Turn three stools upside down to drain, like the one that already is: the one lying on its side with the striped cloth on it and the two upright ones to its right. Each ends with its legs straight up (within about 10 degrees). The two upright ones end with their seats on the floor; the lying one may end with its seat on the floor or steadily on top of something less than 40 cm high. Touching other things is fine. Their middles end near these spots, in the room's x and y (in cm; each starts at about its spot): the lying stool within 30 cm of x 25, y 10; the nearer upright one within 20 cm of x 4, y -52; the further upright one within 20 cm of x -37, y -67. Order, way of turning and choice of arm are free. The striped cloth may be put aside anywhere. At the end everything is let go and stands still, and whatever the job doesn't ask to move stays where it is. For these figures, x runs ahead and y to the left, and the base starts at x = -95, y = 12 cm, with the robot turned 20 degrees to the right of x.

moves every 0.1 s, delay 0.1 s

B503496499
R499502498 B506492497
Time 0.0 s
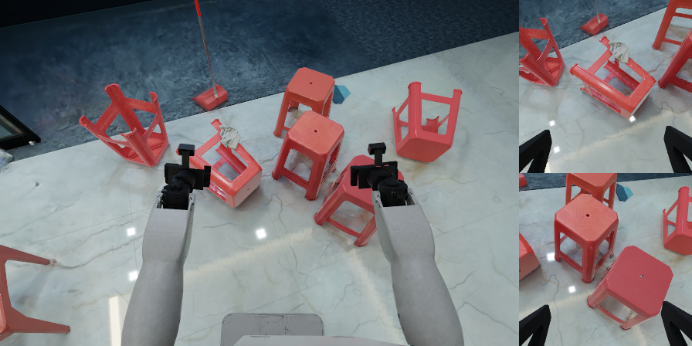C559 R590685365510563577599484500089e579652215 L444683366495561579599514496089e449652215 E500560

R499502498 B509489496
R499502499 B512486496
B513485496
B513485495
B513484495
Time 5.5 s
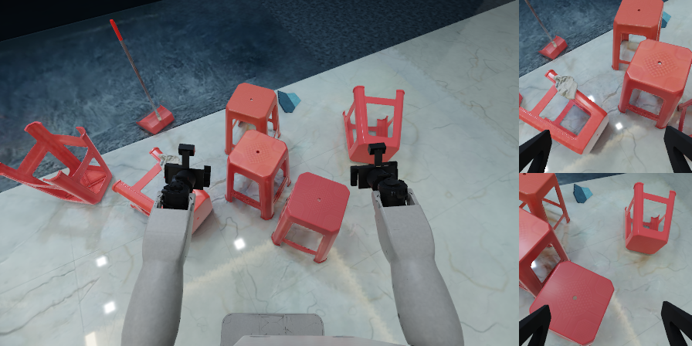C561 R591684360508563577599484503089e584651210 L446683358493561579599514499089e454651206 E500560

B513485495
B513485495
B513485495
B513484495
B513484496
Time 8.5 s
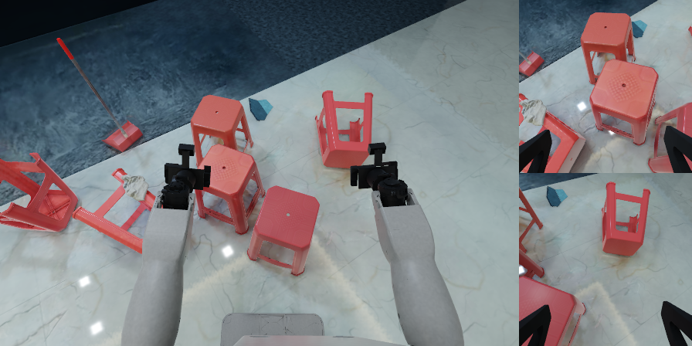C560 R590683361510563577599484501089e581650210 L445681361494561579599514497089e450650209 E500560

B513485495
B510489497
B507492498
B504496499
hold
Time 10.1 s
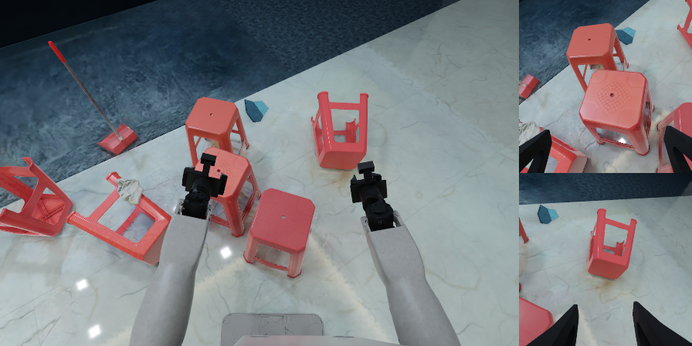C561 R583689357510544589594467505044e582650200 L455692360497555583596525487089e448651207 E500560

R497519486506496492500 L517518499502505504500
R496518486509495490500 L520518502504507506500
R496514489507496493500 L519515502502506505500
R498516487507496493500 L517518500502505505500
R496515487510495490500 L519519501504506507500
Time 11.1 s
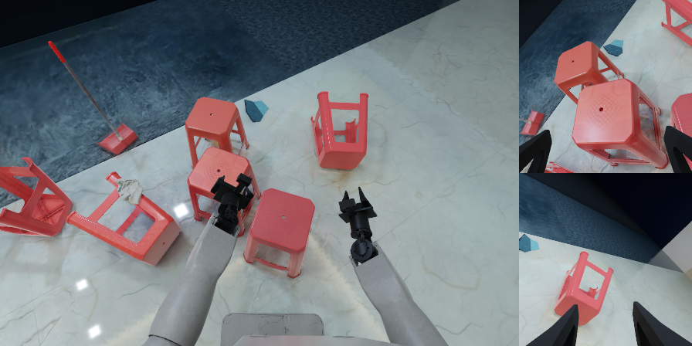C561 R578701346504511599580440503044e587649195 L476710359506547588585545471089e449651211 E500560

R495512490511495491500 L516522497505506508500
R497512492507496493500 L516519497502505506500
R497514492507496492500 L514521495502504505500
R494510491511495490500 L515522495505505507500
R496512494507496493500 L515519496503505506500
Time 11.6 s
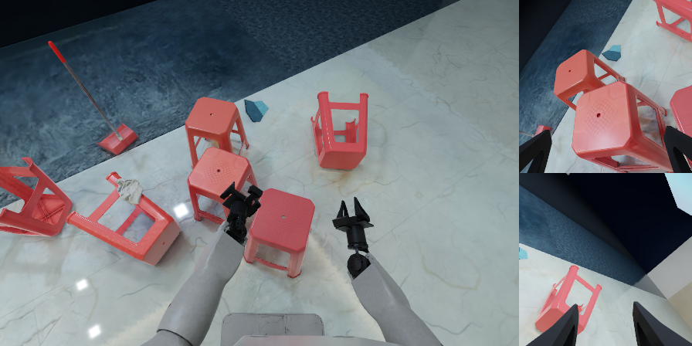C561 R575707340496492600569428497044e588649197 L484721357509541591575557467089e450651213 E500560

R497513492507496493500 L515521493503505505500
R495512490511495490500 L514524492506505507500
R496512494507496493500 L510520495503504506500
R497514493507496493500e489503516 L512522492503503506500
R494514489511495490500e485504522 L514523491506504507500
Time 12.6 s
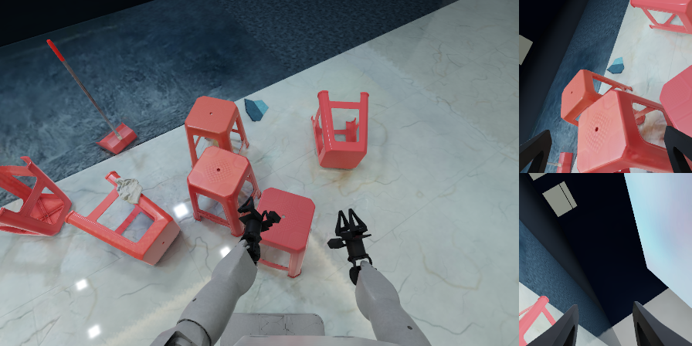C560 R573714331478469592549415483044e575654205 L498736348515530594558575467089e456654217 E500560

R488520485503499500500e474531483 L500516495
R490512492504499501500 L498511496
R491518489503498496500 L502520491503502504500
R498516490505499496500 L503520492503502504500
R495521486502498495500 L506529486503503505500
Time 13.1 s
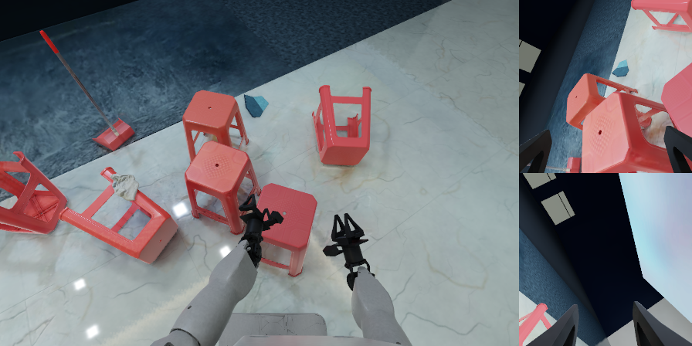C561 R567704324475465590547414480044e565650195 L498726343516528595552579468089e451650210 E500560

R495521486502498496500 L503521489503502503500
R497516491504499498500e509528485 L501513495
R500510496504499499500e510529487 L499510497500500501500
R497517489503498497500 L502521492503502505500
R498517489504499497500 L503519492503502504500
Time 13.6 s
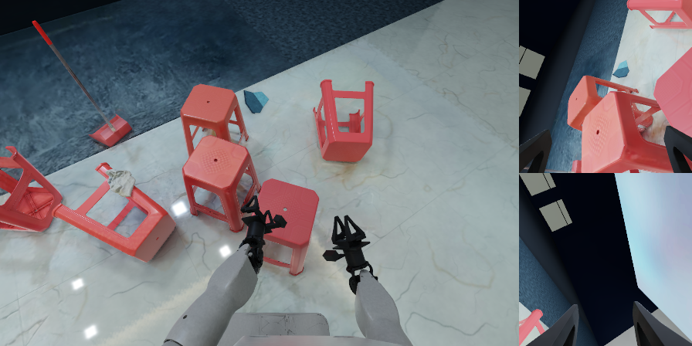C560 R569697325472461588543413476044e570650193 L505720347518524595547583470089e449651212 E500560

R493524483501498496500 L505528486503503505500
R493521486502498497500 L503521490503502503500
R498514492504499499500e508528487 L501514495
R501509497504500499500 L499509497500500501500
R496518489502499497500 L501519492503501504500
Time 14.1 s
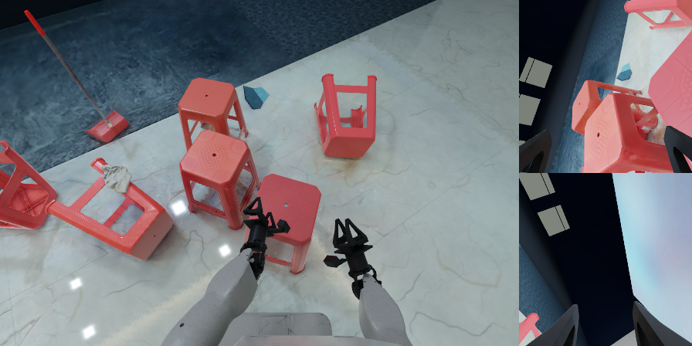C560 R565694321467459585541413474044e573652187 L505716342518522596543586472089e447653207 E500560

R496517490503499498500 L502520491503502504500
R492525483501498497500 L504529485503503506500
R494521487503498498500 L502522489503502504500
R497514491503499498500e510528488 L501515494
R495520487504499498500 L502521490503501504500
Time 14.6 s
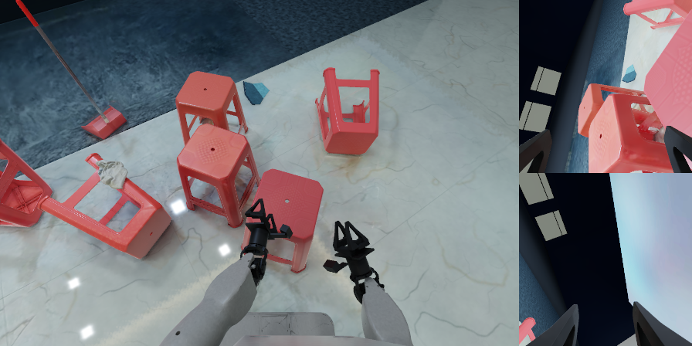C561 R559688314464457583539412471044e573650179 L503712336519519596536590475089e440653202 E500560

R492527481501499496500 L505531484506503508500
R493525483503498498500 L504528487503503506500
R497518489503499499500 L500521491
R496519488502499498500 L500521491504501504500
R496516491504499499500 L501517493504501504500
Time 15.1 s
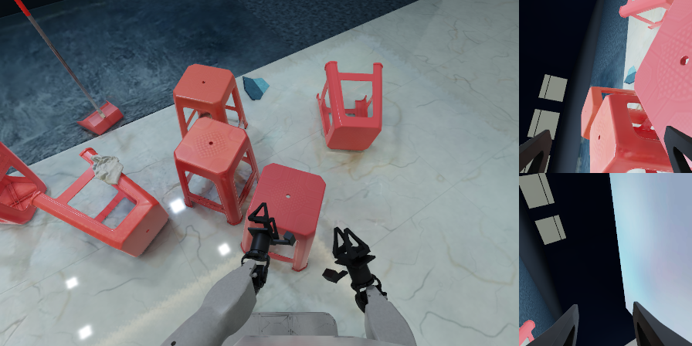C561 R557686309461457581536412470044e576651173 L506711332522515596528594479089e437655200 E500560

R493521486502499498500 L504527488503502505500
R495520487503499499500 L502520490503502503500
R498516491 L501516493502501502500
R494521487503499499500 L502522489503502505500
R490527481500499497500 L506531484506504508500
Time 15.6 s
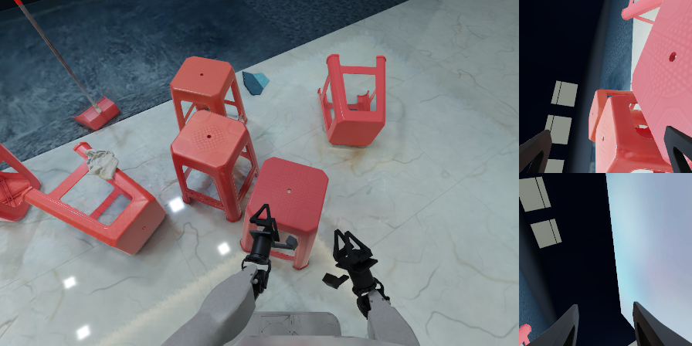C561 R554675301460454579534412466044e577644164 L507700325524510597522596484089e433649195 E500560

R493523484502499499500 L504527487503503505500
R498518489e509525489 L499519493501500502500
R495520487503499499500 L501520491504501504500
R491527482501499497500 L505530485507503507500
R493522486503499499500 L505527488503503505500
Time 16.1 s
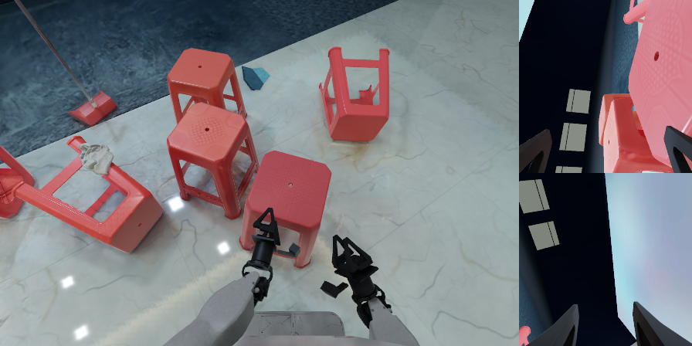C561 R553674298457453577533412465044e585645162 L511701322526504597513599492089e433653195 E500560

R496517489 L500520493
R495520486503499499500 L500521493503501504500
R490527481500499497500 L504530489507503507500
R493523485503499499500 L504528490503502505500
R496517489e512524491 L501519495
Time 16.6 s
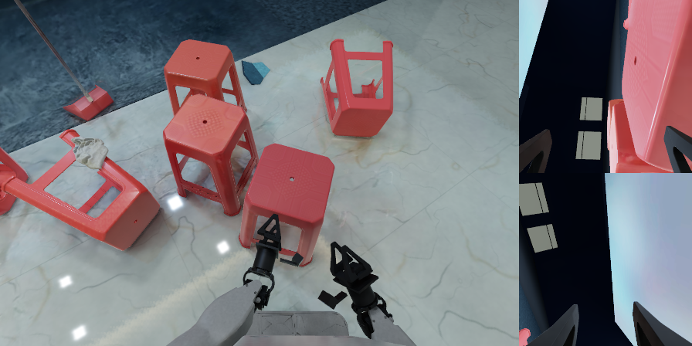C561 R549668288455453576531412464044e588639155 L515698315530502595504600496089e430650193 E500560

R495519487504499499500 L500521498503501502500
R492526483501499497500 L503532497504502503500
R494521486503499499500 L501529497501501503500
R496517488e511524492 L502519498
R496517489503499500500 L502516502502500500500
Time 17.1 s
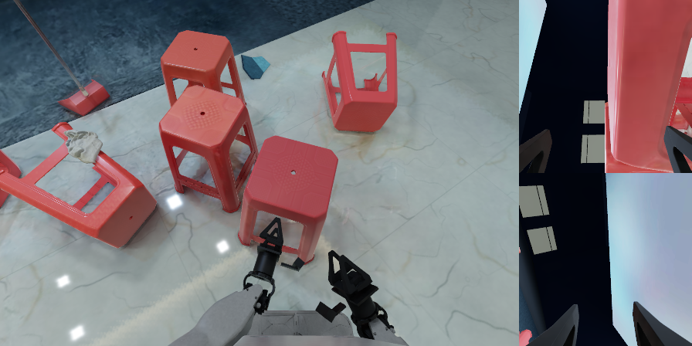C560 R546660283454452575529413461044e592633151 L515691315532501595501600499089e427647194 E500560

R495520488 L501523503
R494521487502499499500 L500526503
R495518488 L500521503
R497515491 L501515503
R497513493501499499500e512516498 L500512503
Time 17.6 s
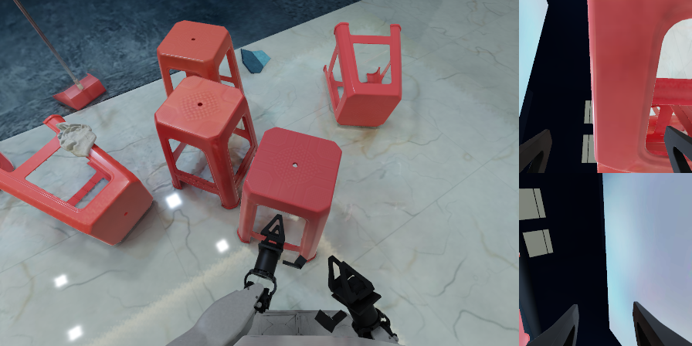C561 R543654278453450573529413460044e596630147 L514688314531500595501600499089e426646192 E500560

R497510493e512510499 L501510503
R498510494 L501510503
R498509495 L500509503
R497508494501500500500 L500509503
R498507495e508506499 L500508502
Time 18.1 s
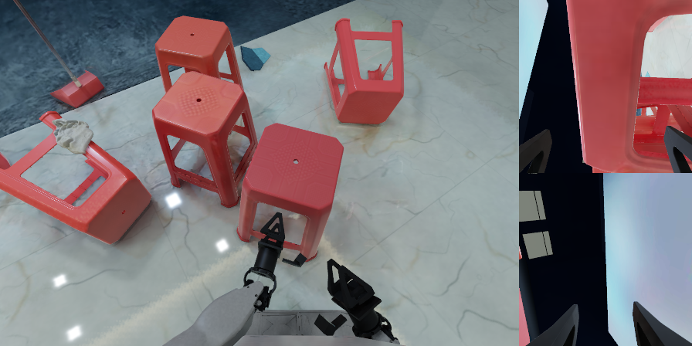C561 R544653273452450572528413459044e600628143 L517687312532500595500600500089e427646190 E500560

R499504497 L501504501
R501502499 L500501501
hold
hold
R500501500500500500500 L506497514501501501500
L511493528
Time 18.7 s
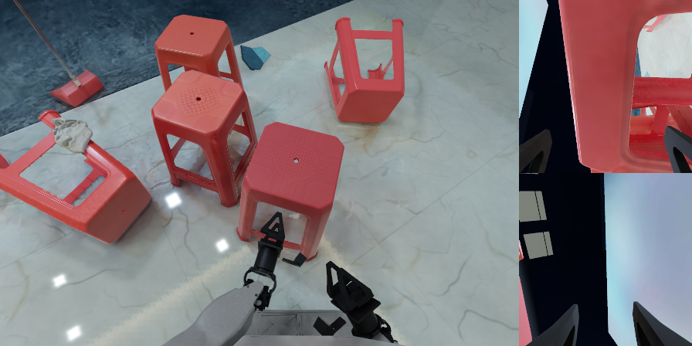C561 R543653272451451572528413459044e602628143 L517687313532500595500600500089e428647192 E500560

L509492524
L508493523
L508501521
L509503521
L508499521
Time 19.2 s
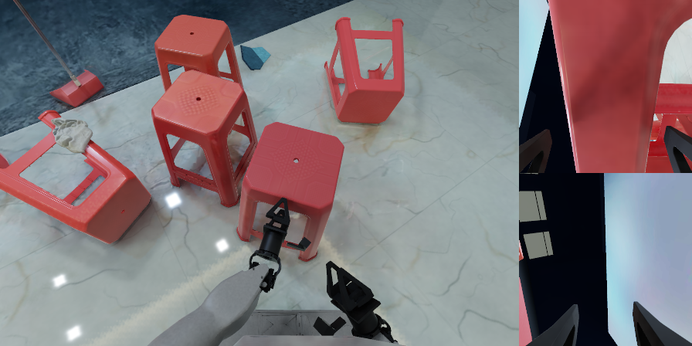C561 R543652272451451572528413459044e602628143 L521685324532500595499600501089e431649199 E500560

L506499517
L505501513
L503503510
L503502508
L503502508
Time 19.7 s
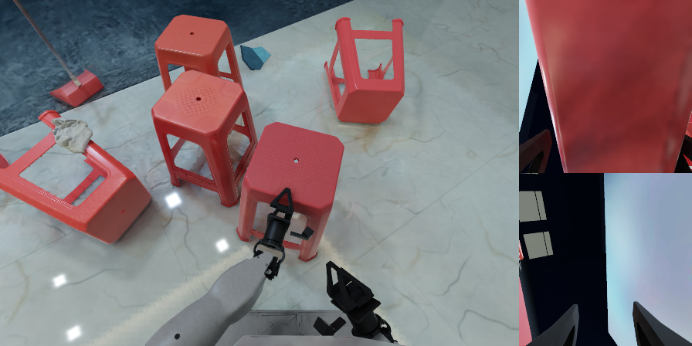C561 R543652272451451572528413459044e602628143 L524684331532499595499600501089e435650204 E500560

L503502508
L502502508
L502501507
L501501504
L500502501
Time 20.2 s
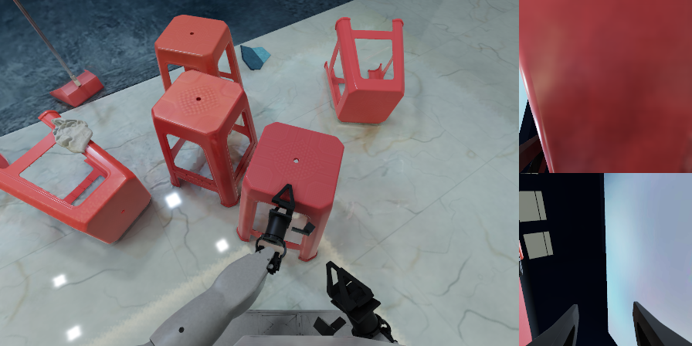C561 R543652272451451572528413459044e602628143 L525684334532499595499600502089e437650207 E500560

L500502500
L500503500
L500502500
L500502500
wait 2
L500501500500501500460
L500501500500501500460
L499501500500500500460
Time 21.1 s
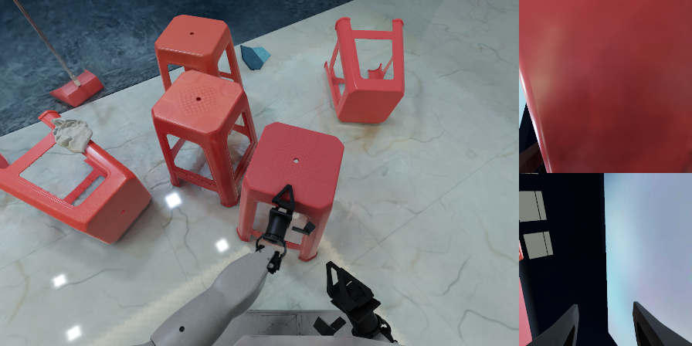C561 R543652272451451572528413459044e602628143 L525685334533500594500600500067e437650207 E500560

L499500501501500501460
L500501501501500501460
L500500500501500500460
R505498503498502499500 L504487505498499501490
R509495505496503498500 L508475509496498502490
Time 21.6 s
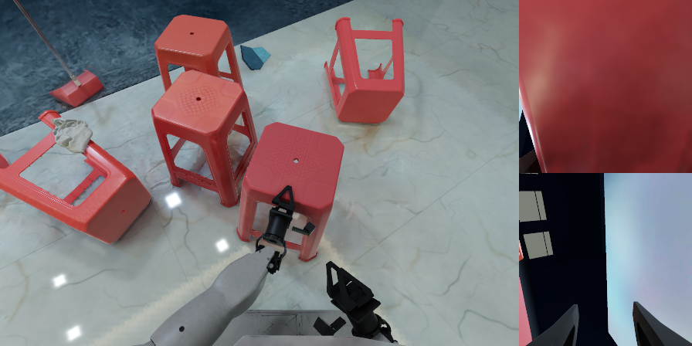C561 R543652272452452573527412460044e602627142 L525684334533501594500600499067e437650208 E500560

R512493506495503498500 L511465513495497502490
R511494505495503498500 L512461513496498502490
R511494505495503497500e513492496 L513458513498498501490
R507497503497502498500e513495499 L509467509
R507497502498501498500 L511465511502499500490
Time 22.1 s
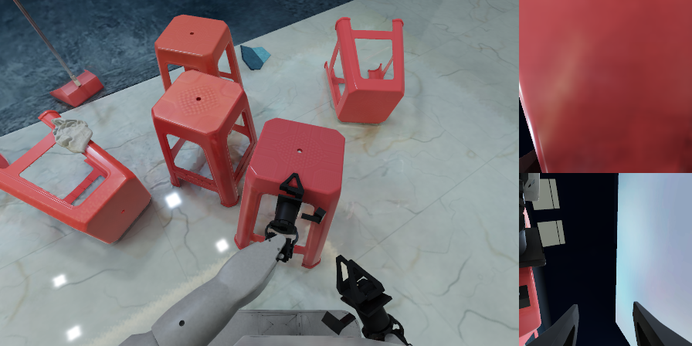C561 R549648275454459579522409466044e604624139 L529674339527516595495599485066e437650213 E500560

R508497505497502498500 L514458514499499501490
R510494506496503498500 L517449519498498501490
R506496503497502499500 L512460515e515503513
R506497502497502499500 L515464516500498500490e522504512
R508497504496503498500e512494499 L521468517493497500460
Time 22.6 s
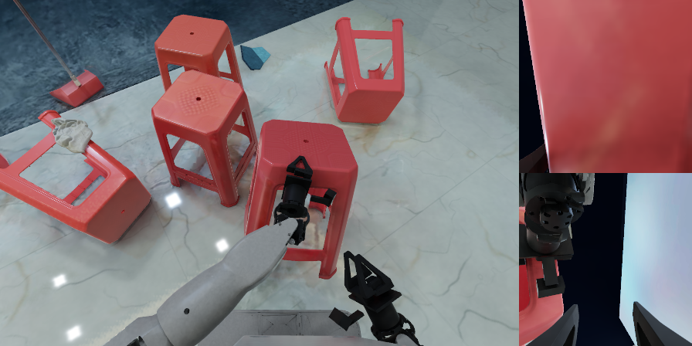C561 R552647277456465582519406470044e607621138 L532661345522522595493598480063e440650220 E500560

R510494505496503497500e514493500 L526468520490497500460
R506496503498501498500 L517469518498498500460
R507497503498502499500 L515468524498497500490e534501518
R509497505496503498500 L517466531495495501490e545500523
R508496505496503498500e511494500 L517465530495495500490
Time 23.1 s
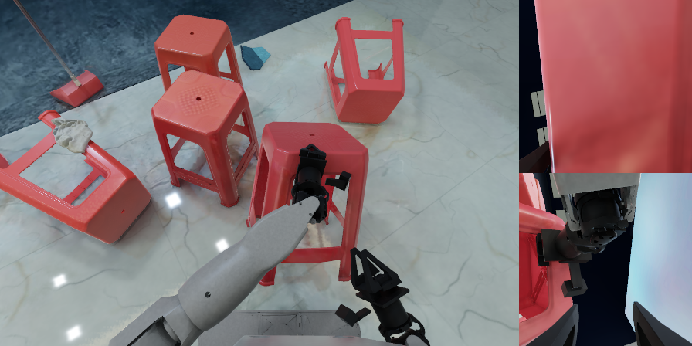C561 R557645280458473587513404476044e612618138 L539657353513545588490589456064e454650231 E500560

R508494505497502498500e515494502 L521467532494495499490
R509495505496502497500 L519467538494494500490e546488537
R508496503497502498500 L511468532497495500490e539492524
R506496503497502499500 L511467535498495498490
R508497504496502498500e513494502 L513474538494494499490
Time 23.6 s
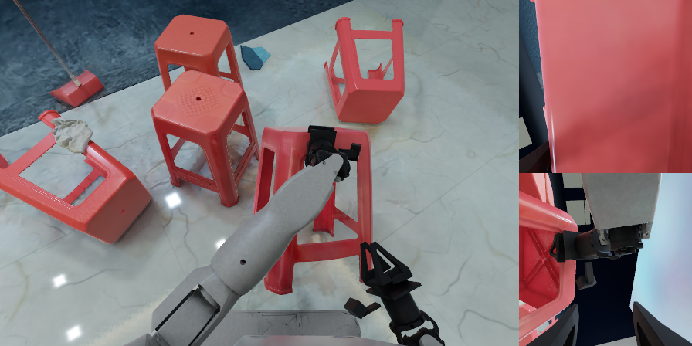C561 R560642282461478590510402481044e615615137 L544655363505562578494579439064e471647243 E500560

R510495505496503498500e515493503 L510486540487493499490
R509494505496502497500 L509487540488493499490
R508495505497502498500 L506488540490493498490
R508496504497502499500 L503491538488492498490
R507498504497502498500 L500493534486493497490
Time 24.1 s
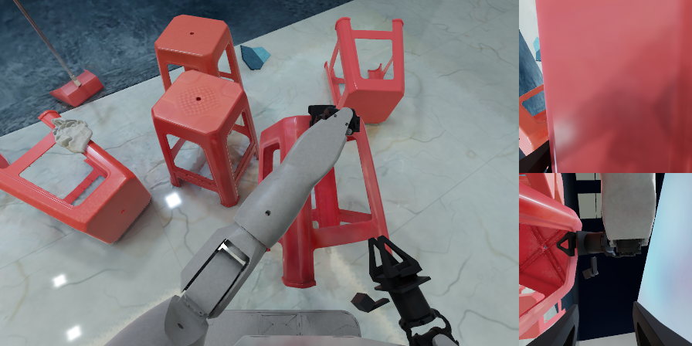C561 R565639285464487592506401488044e620612137 L544659380494582556504556418064e485634262 E500560

R507497503497502498500e511495503 L499492530486493497490
R506497503498502499500e512495504 L496489527486493496490
R505497503498501498500 L494487525485493496490e507462540
R504498503 L491487522485493495490e502462539
R503498501499501499500 L488488518485493494490
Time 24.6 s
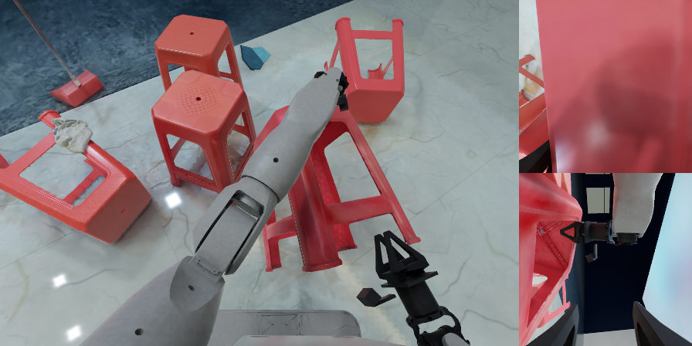C561 R567637286467491594503400492044e624610138 L539663390491594532516533407064e491621277 E500560

R502501501 L492488513491496496490
R503501501 L496490509493497496490
R503500501499501500500e508498504 L499493503492498495490
R502501501e509497504 L500494500490497494490e496482516
R500500501 L502491501492498495490e495483515
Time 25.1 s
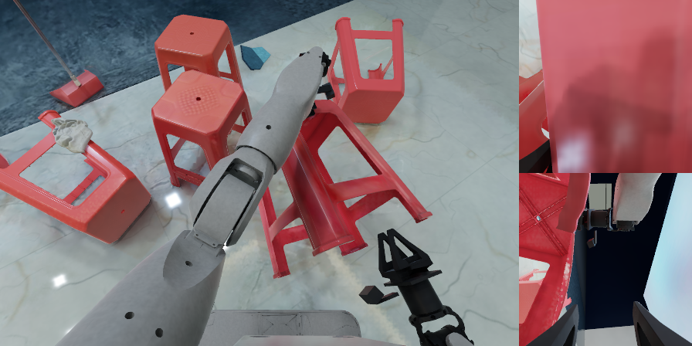C561 R569637287468492595502400493044e625610138 L531665394493599514526515405064e491610287 E500560

L499488504494498496490
L498488505495498496490
L500490502495498495490
R501501500e507499504 L503492500494498495490
Re509498504 L505492499494499495490
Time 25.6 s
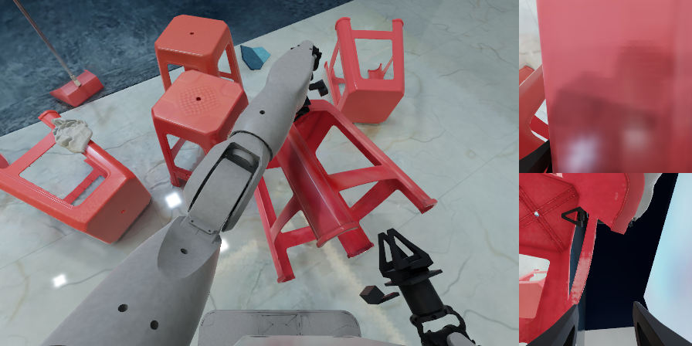C561 R569637287468493595503400493044e626609139 L527665396493600507530509405064e490605291 E500560

L508490499496500495490
L512487499498501495490e497495505
L513487498498501495490e497496504
L510487499498500496490
L508487500498500496490
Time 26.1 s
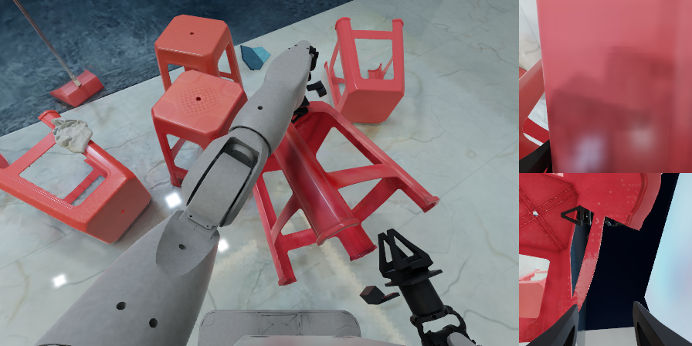C561 R569637287468493594502400493044e628608140 L526666395495600504530505405064e490604293 E500560

L508490500
L507495499
L504500497
L502502497
L501502499
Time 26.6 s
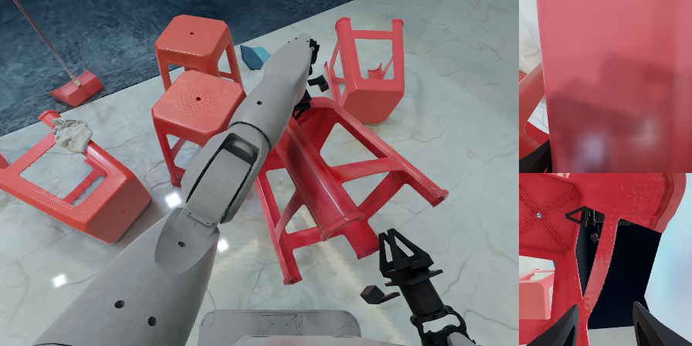C561 R569637287468493595502400493044e628609140 L528662395498600503531503405064e490602293 E500560

hold
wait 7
R505499511496500503500
R510497522493500506500
R514493531493499506500
R515490535493499507500
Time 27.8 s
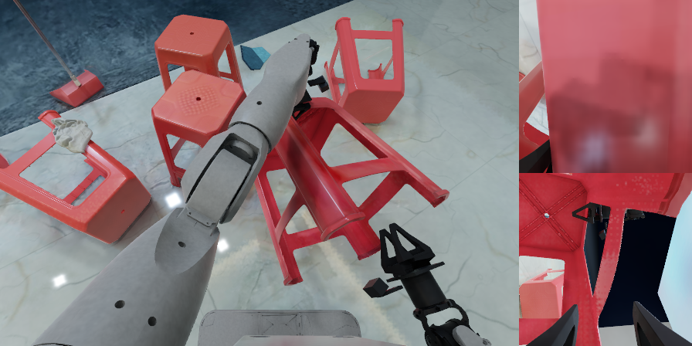C561 R572637291469499595509400502044e629610143 L528663395498600502531503405064e490602293 E500560

R512492530494499506500
R508493531495499506500
R507496535494499506500
R508496536495500505500
R504498538498500503500
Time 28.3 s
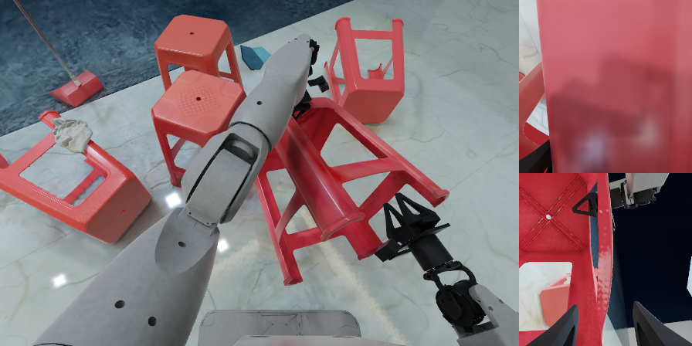C561 R577635307467507594521403515044e632617154 L528663395498600502531503405064e490602293 E500560

R498502538498500502500
R495504537
R495502534
R494503529500500501500
R494505524
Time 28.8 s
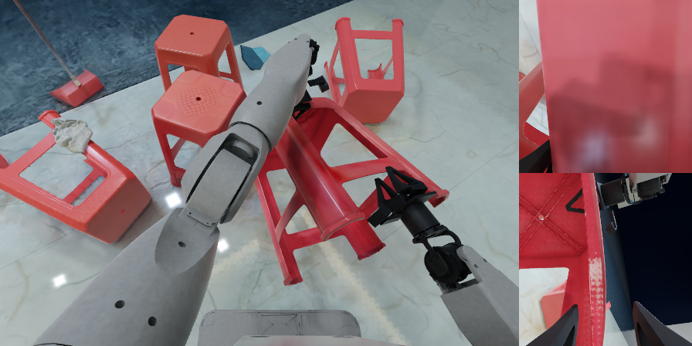C561 R575636323466509594523404518044e632627170 L528663395498600502531503405064e490602293 E500560

R495504520
R496504517
R497504514
R498503511
R499503509
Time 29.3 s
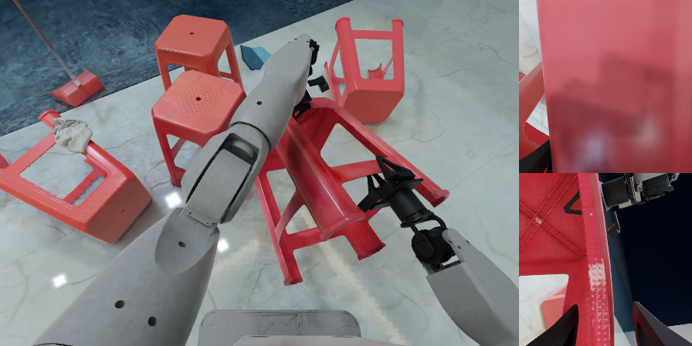C561 R572637331466509594525405518044e629632178 L528663395498600502531503405064e490602293 E500560

R498503508
R498504508
R498504509
R499503507
R500502504500501499460
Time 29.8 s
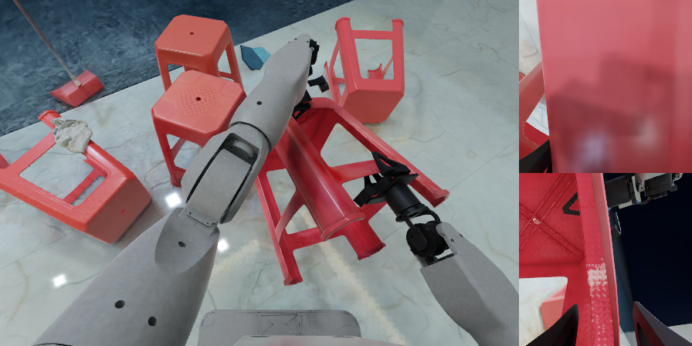C561 R571638334466509594525405518044e628634181 L528663395498600502531503405064e490602293 E500560

R501502502500501499460
R500503501500500500471
R501499501502500500492 L499502500
R502493503503501501495 L499503498
R502493502503501501495 L498503498
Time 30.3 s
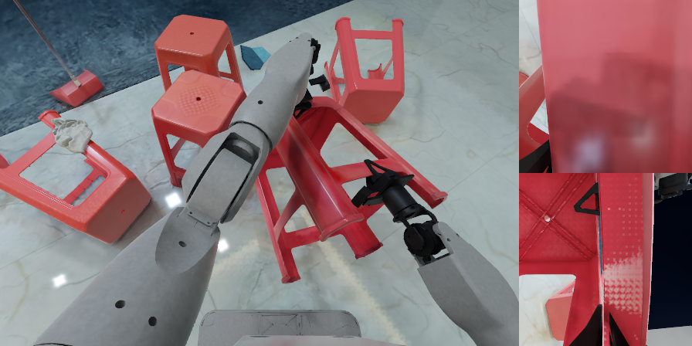C561 R570641334466513593523405521005e627634182 L529662396498600504530504405065e490602294 E500560

R502493502503501501495 L498503498
R502494502 L498503498
R502495502e504499502 L499504498
R502495502e504499502 L499504498
R501496502 L500504498
R501496501 L499503498
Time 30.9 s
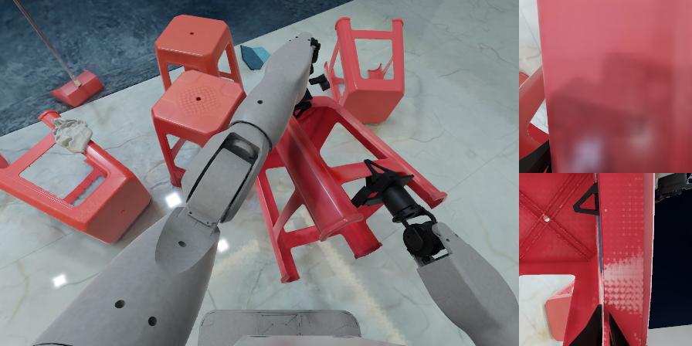C561 R570641334466512593523405521006e627634181 L529662396498600504530504405065e490602294 E500560

R501496501 L500503499
R501497501 L500503499
R500497501 L500503498
R500498501 L499502499
R500498501 L500503499
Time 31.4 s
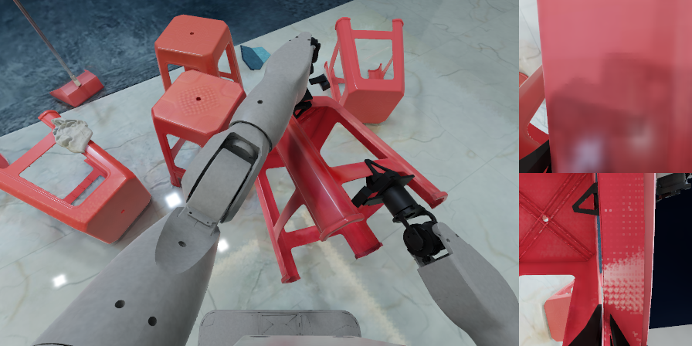C561 R570641334466512593523405520006e628634181 L529661396498600503530504405065e489603293 E500560

R500498501 L501503499
L500503499
L499502500
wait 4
R493498497502500497494 L496501497502500497490
R486497493503500494494 L492501495503500494490
R478497488503501491494 L488505491503501491490
R474499485503501489494 L485509488503501490490
R472499484504500489494 L484509486504501489490
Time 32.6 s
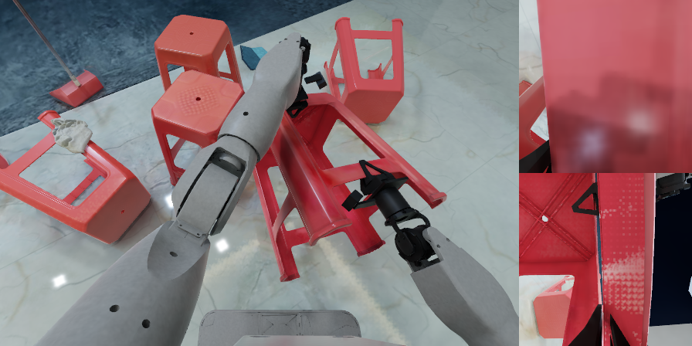C561 R563639331470510595513402514006e627634181 L526660394510599509529506404065e482612289 E500560

R472499484504500489494 L484507487504500489490e469532479
R475499487504501490494 L485506490504501490490e473524483
R479499489503501492494 L487504493504501492490
R489499494502500495494 L495502494503500496526
R497499498 L501501493501500499526
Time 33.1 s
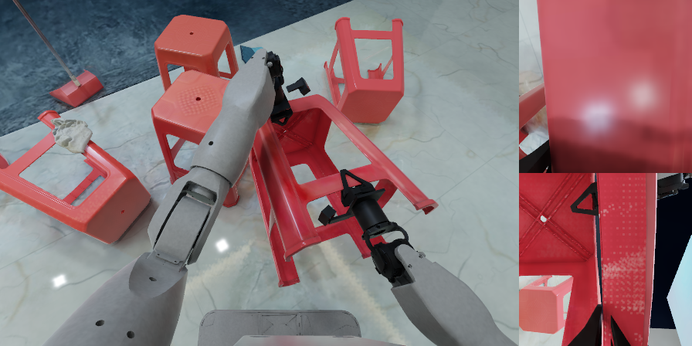C561 R552639325471509595498400509007e626635181 L518662389525596513530505405066e470623281 E500560

L499487495504500501522
L492476503511500505505
R498502504497502498494 L486469500512501506500
R498506508493504496495 L482469497512501506500e473508493
R499510508492504497495 L486478497510501505500e479506494
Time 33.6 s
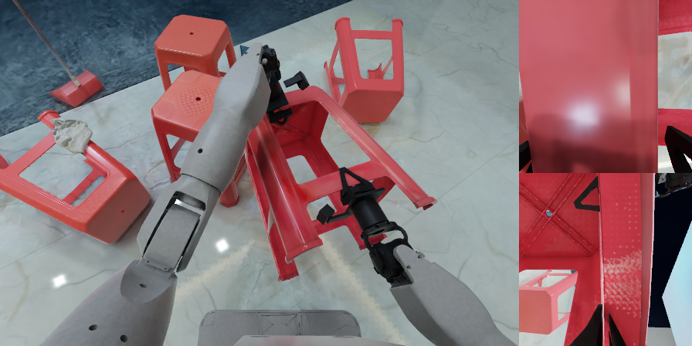C561 R552635326472507596498400507005e625636182 L515652387524595520530512405091e465626278 E500560

R499514513489505497496 L482486492509504506500
R500521518483508496496 L478491488510506508500
R498520514485506497496 L484495489508505506500
R497515515487506498496 L477503493509503507500
R495505520488507497494 L463506498512503511500
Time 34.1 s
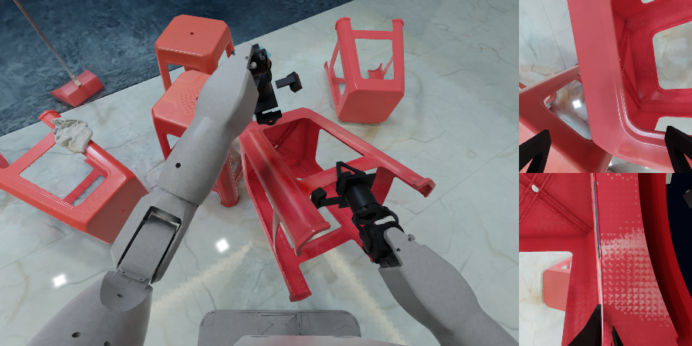C561 R553643332484530594496405530007e620640191 L508645380520594526522522405090e453629273 E500560

R493491519495505499494 L469505500510501509500
R497491522495505499494 L468506502510500509500
R499501522489506498494 L466505500512502510500
R502510524483508498495 L464505496513504510500
R502515521480508499500 L460509496512503511500
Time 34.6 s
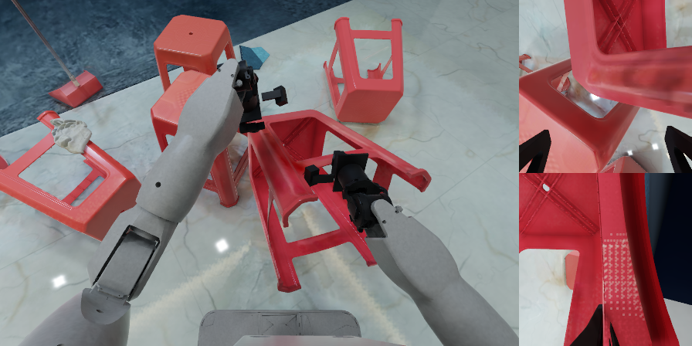C561 R554643344498550587499413550005e613645209 L494647375512593536512534407090e441633265 E500560

R500516519481507500500 L462508496511502510500
R501512520482507500496e474506539 L465505497511502510500
R505510520482507500495e472505537 L469503498511502509500
R507511520482507501495 L470503499511503509500
R508516518480507503495 L471503499511503508500e472499482
